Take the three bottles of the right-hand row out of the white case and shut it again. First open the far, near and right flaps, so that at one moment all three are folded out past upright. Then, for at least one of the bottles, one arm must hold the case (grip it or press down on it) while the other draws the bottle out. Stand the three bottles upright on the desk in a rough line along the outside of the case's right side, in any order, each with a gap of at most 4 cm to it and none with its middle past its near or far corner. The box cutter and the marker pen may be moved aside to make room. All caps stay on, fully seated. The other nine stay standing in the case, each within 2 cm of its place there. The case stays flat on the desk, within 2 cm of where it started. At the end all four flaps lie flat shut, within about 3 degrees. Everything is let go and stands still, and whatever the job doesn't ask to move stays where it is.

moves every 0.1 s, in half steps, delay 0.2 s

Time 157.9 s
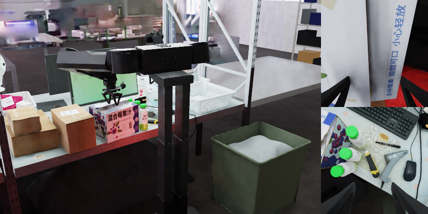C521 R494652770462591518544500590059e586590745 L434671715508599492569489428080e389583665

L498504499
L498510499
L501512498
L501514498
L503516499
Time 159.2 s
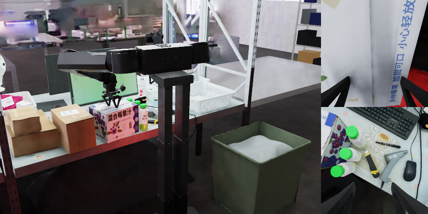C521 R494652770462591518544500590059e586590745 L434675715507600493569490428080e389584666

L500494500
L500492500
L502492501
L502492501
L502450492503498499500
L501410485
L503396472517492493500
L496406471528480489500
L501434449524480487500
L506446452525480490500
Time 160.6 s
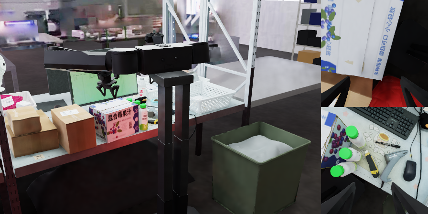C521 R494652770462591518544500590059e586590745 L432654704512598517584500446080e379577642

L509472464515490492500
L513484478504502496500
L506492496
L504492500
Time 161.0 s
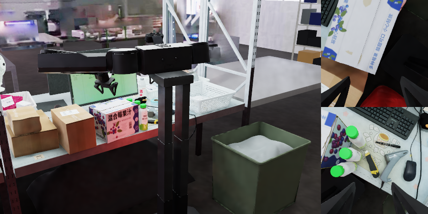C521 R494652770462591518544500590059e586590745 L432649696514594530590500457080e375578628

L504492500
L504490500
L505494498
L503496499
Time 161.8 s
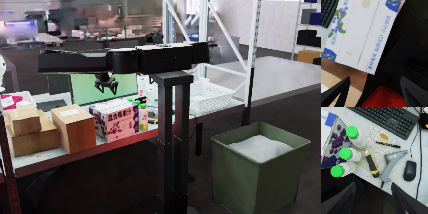C521 R494652770462591518544500590059e586590745 L432648696515594531590500456080e375578627

hold
hold
hold
hold
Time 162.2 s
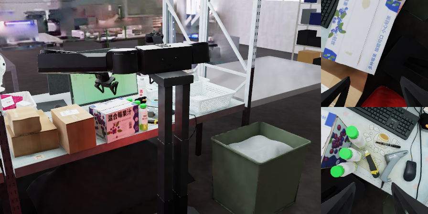C521 R494652770462591518544500590059e586590745 L432648697515594532590500456080e375578627

hold
hold
hold
hold
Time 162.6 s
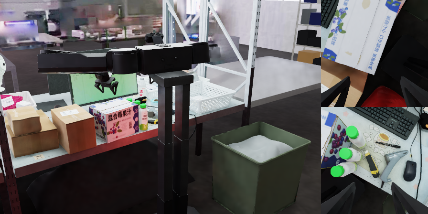C521 R494652770462591518544500590059e586590745 L432648697515594532590500456080e375578627

hold
hold
hold
hold
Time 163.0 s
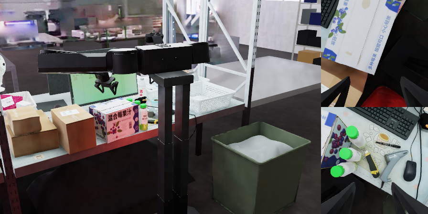C521 R494652770462591518544500590059e586590745 L432648697515594532590500456080e375578627

done
